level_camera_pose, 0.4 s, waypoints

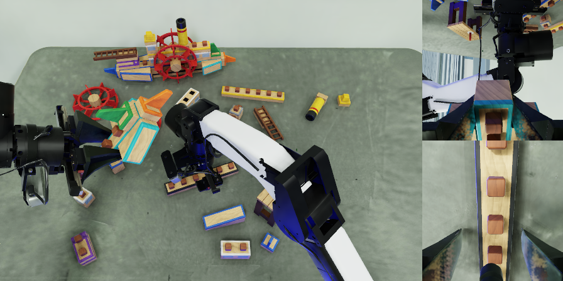R -18 701 374, 2 100 -1, -35 2 94, 57. L -148 417 279, 80 50 33, -40 4 92, 31. Camera 715, 0 82 57, 100 0 0
R495675343502600499465502594057 L463604320580550533460504592031

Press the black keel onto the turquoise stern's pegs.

R495676344501600500465500594000 L463604320580550533460504592000
